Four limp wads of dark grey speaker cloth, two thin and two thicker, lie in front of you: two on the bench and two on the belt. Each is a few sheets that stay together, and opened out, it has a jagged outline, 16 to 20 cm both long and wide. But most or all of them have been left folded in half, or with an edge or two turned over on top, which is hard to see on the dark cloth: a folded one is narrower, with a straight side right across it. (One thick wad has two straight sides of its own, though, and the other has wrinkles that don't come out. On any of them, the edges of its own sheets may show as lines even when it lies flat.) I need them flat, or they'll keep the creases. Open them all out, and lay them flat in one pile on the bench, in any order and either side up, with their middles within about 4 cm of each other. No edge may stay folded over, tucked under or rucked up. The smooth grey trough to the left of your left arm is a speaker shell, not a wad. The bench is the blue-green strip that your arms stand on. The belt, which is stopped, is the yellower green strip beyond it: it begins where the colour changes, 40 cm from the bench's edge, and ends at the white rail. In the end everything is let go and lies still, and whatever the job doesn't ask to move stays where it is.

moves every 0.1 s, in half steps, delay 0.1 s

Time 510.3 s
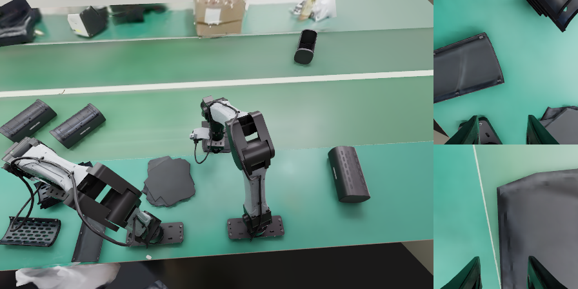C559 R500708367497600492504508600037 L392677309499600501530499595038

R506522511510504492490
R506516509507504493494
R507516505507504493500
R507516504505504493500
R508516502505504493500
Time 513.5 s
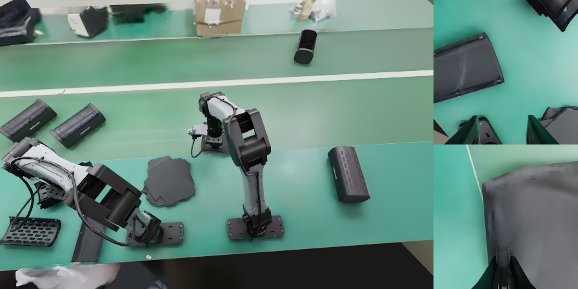C559 R500705368500599486513514598009 L392677309499600501530499595038

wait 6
R489484496500514502492
R478468489498530502492
R467454481495542503492
R463448472493550503492
R456446465491552504492
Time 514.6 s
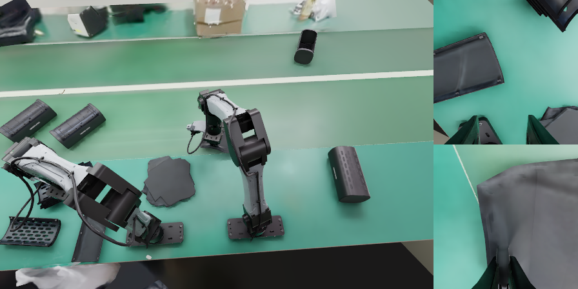C559 R497702368498599486527514595009 L392677309499600501530499595038

R454444463491552504492
R442442464493554505492
R431442466495556505492
R416452463497550506492
R409460464497546506492
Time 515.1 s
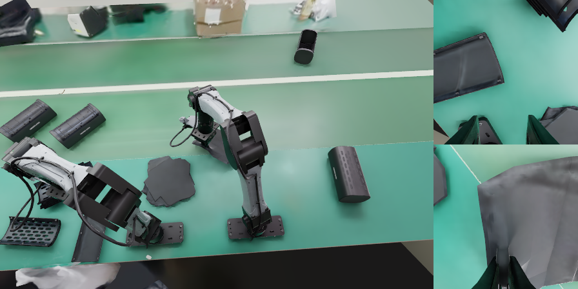C559 R487694364492598484555518582009 L392677309499600501530499595038

R411468466499540504492
R414476461502532502492
R418488451502524500492
R419496443500518498492
R421498444504514499492
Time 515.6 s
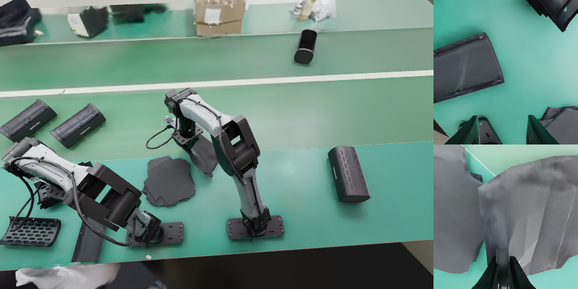C559 R470690357489598486569518570009 L392677309499600501530499595038

R423498446506510499492
R425500448509508498492
R447500471508506500492
R446504473511506498492
R443510468511506496492
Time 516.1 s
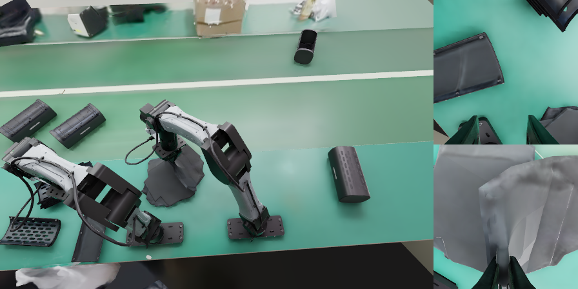C559 R457689344490598485571517568009 L392677309499600501530499595038

R432514460513504494492
R443516468511500494492
R447530471512502492492
R448542474514504491492
R445550471516504489492
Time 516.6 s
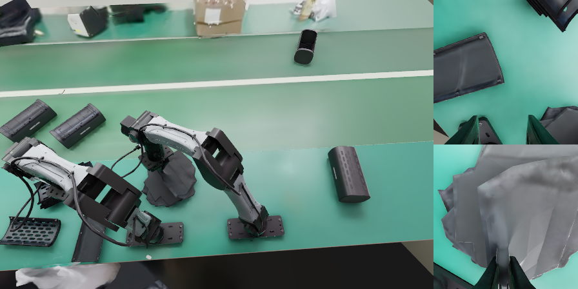C559 R447689335493599488572513568009 L392677309499600501530499595038

R439564466516502491492
R437572469516502493492
R439576478517504497492
R442574486516504499492
R445570489514502503492
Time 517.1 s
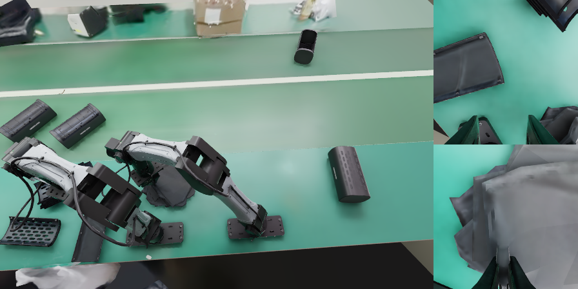C559 R440699326501600491573505568009 L392677309499600501530499595038

R457550500513502505492
R468534508511500506492
R475520511511500506492
R477518512511498506492
R480516510511498504530
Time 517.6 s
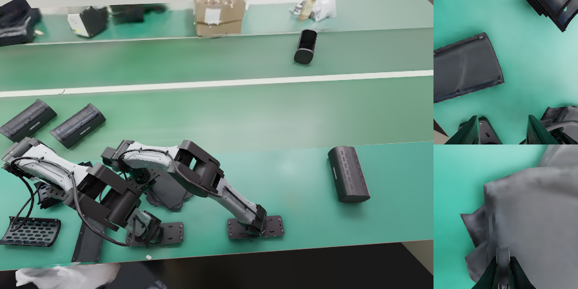C559 R436706323502600493574504567009 L392677309499600501530499595038

R480512510511498504530
R484502507509498504522
R493492505
R511450508
R526412513
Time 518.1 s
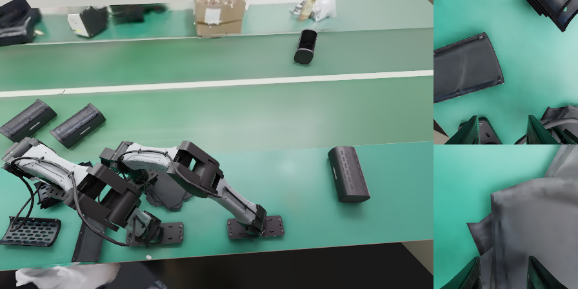C559 R433706324499600496574503567037 L392677309499600501530499595038

R558412517504502499505
R586418521506506499505
R609436527508508500500
R590460520507506497500
R582476520507504497500
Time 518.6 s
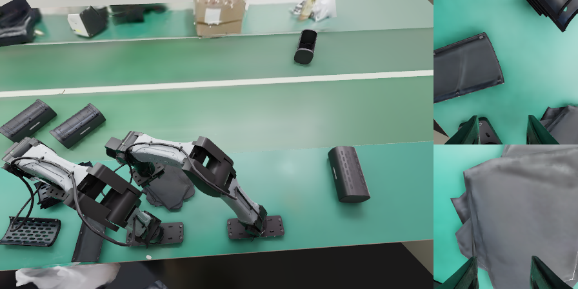C559 R443695327497600498577503563042 L392677309499600501530499595038

R579480522508502500500
R593478524508502500500
R570472526509502504500
R564468527511500506508
R570474526511500506508
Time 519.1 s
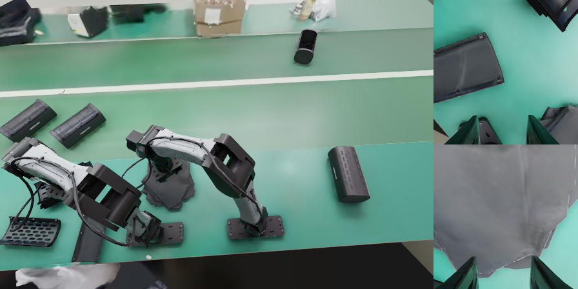C559 R457692330499600500581501559043 L392677309499600501530499595038

R589476526509502504500
R571478524509502504500
R569478524511500504500
R573482522509500504500
R591482524510502502500
